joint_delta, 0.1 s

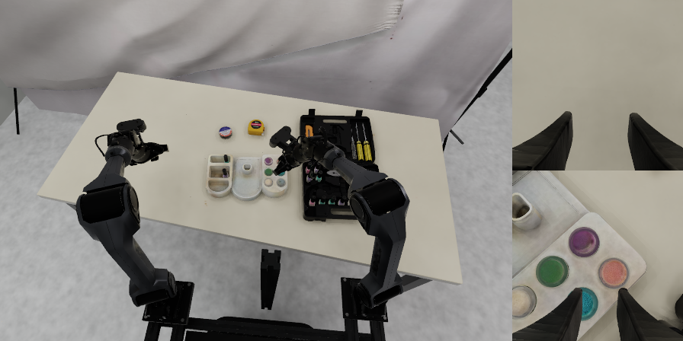R joints 27 113 -77 16 33 -33, 422 -68 97, 36 31 -88, 69 -73 3, 25. L joints 19 105 -72 -1 40 1, 415 386 136, 36 9 -93, 24 -97 0, 39. Camera -132 15 962, 51 1 -86, 0 -100 -2

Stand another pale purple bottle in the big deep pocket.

R434472547567490382500 L500500500500500500501
